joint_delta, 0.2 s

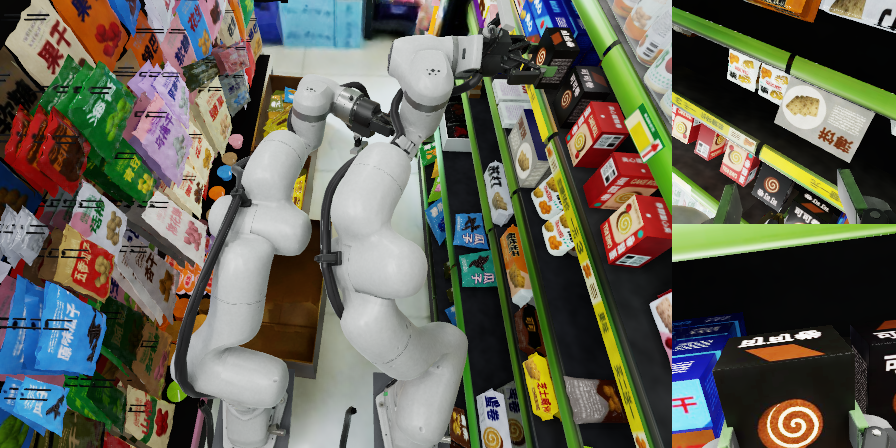R joints -112 -41 83 -88 -46 117 84, 604 -449 65, 2 -100 0, -100 -2 1, 72. L joints -11 44 0 -61 -84 73 -101, 598 -192 -164, -49 -87 -1, 78 -44 -46, 72. Camera -170 -12 615, 52 1 -85, 4 -100 1

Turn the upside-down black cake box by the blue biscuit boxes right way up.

R508498499503504489497459
